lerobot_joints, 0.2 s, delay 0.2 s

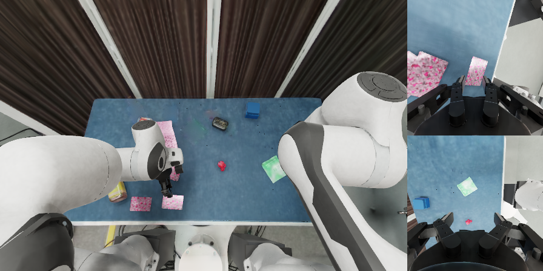R joints 0 -40 -1 -154 0 112 45, 325 -256 312, -3 2 -100, -100 2 3, 85. L joints -6 1 -9 -161 -20 136 31, 243 142 64, -44 -13 -89, -85 -25 46, 38. Camera 134 -12 888, 39 3 -92, 5 -100 -1
{"right_j1.pos": 0.0, "right_j2.pos": -40.1, "right_j3.pos": -1.0, "right_j4.pos": -153.5, "right_j5.pos": 0.4, "right_j6.pos": 111.7, "right_j7.pos": 44.9, "right_grip.pos": 100, "left_j1.pos": -6.3, "left_j2.pos": 0.8, "left_j3.pos": -9.0, "left_j4.pos": -160.7, "left_j5.pos": -20.2, "left_j6.pos": 135.7, "left_j7.pos": 31.1, "left_grip.pos": 44}

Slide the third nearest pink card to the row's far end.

{"right_j1.pos": 0.0, "right_j2.pos": -40.1, "right_j3.pos": -1.0, "right_j4.pos": -153.5, "right_j5.pos": 0.4, "right_j6.pos": 111.7, "right_j7.pos": 44.9, "right_grip.pos": 100, "left_j1.pos": -4.1, "left_j2.pos": 4.7, "left_j3.pos": -6.7, "left_j4.pos": -155.3, "left_j5.pos": -21.0, "left_j6.pos": 134.2, "left_j7.pos": 28.1, "left_grip.pos": 44}
